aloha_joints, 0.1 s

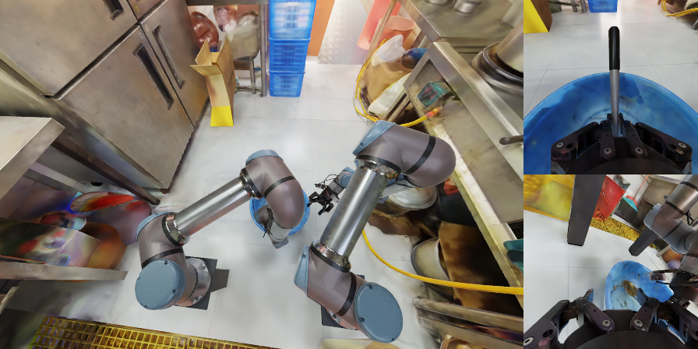R joints 64 -26 101 -114 -75 -24, 405 -250 197, -55 56 -63, 30 83 47, 88. L joints 33 -13 107 -205 -66 -227, 508 -58 139, 51 -4 -86, -8 -100 0, 18. Camera 57 -10 1208, 49 8 -87, 10 -99 -4
[0.580, -0.223, 1.873, -3.575, -1.147, -3.962, 0.20, 1.123, -0.459, 1.765, -1.998, -1.304, -0.421, 1.00]

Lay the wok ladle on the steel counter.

[0.571, -0.366, 1.980, -3.540, -1.144, -3.969, 0.00, 1.123, -0.459, 1.765, -1.998, -1.304, -0.421, 1.00]
